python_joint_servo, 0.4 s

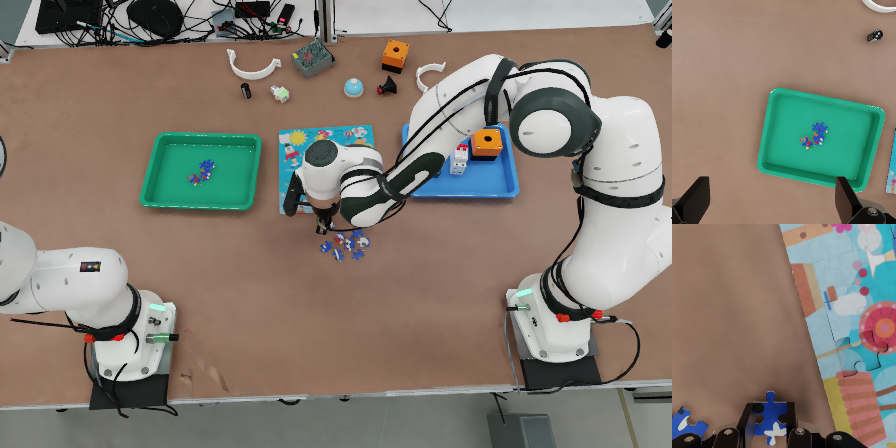R joints 31 42 34 -111 -36 142 13, 248 29 14, 0 1 -100, 97 -24 0, 26. L joints 3 -3 -9 -91 2 87 -12, 530 491 506, 0 4 -100, 10 -99 -4, 90. Camera -233 9 1076, 41 0 -91, -4 -100 -1
right.servo_j([0.549, 0.726, 0.600, -1.937, -0.631, 2.483, 0.227])
right.gripper.move(0.026)
left.servo_j([0.048, -0.059, -0.149, -1.580, 0.043, 1.522, -0.201])
left.gripper.move(0.090)

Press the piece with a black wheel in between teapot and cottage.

right.servo_j([0.512, 0.638, 0.593, -1.958, -0.529, 2.453, 0.512])
right.gripper.move(0.016)
